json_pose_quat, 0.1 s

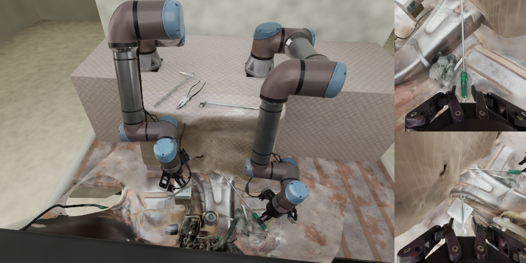R 533 -62 203, -21 8 -97, 76 64 -11, 49. L 611 345 64, -7 -20 -98, -67 74 -10, 45. Camera 1117 82 1113, -71 -7 -70, -10 100 0
{"right": {"position": [0.533, -0.062, 0.203], "rotation": [0.112, -0.426, -0.898, 0.010], "gripper": 0.049}, "left": {"position": [0.611, 0.345, 0.064], "rotation": [0.069, 0.354, -0.929, 0.082], "gripper": 0.045}}

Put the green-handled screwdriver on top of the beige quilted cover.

{"right": {"rotation": [0.112, -0.426, -0.898, 0.011], "gripper": 0.050}, "left": {"position": [0.610, 0.346, 0.060], "rotation": [0.068, 0.352, -0.930, 0.083]}}
